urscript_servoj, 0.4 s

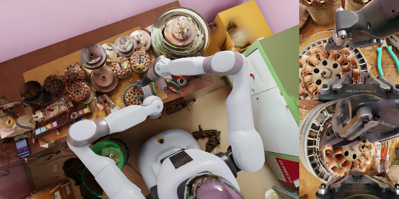R joints 27 70 -108 78 -17 24 4, 513 29 497, 6 65 -76, -2 76 65, 0. L joints -17 -71 87 -102 -145 -2 -62, 453 -23 493, 39 -5 -92, -14 -99 0, 20. Camera 231 59 1735, 14 -7 -99, -44 -90 0
servoj([0.4719, 1.2243, -1.8935, 1.3596, -0.2960, 0.4274, 0.0657]) # right
rq_move(255) # right
servoj([-0.3009, -1.2343, 1.5266, -1.7746, -2.5231, -0.0418, -1.0755]) # left
rq_move(205) # left

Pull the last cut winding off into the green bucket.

servoj([0.4680, 1.2264, -1.8992, 1.3599, -0.2956, 0.4222, 0.0569]) # right
servoj([-0.3158, -1.2293, 1.5195, -1.7877, -2.5362, -0.0365, -1.0848]) # left
rq_move(255) # left
